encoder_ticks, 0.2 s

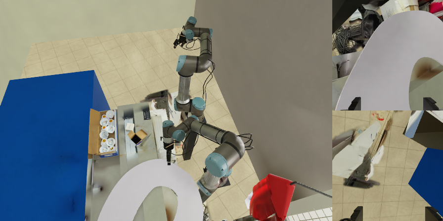R joints -19 -83 85 -95 -70 -40, 37 -881 337, 32 -15 -94, 89 40 24, 87. L joints 28 -88 121 -91 -69 -53, 343 125 122, 9 60 -80, 22 77 60, 88. Camera 471 607 1543, -12 -55 -83, -98 21 0
1835,1107,3010,972,1257,1593,87,2371,1046,3421,1010,1263,1445,88

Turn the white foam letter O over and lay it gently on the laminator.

1835,1107,3010,972,1257,1593,87,2132,1251,3475,1069,1334,1245,88
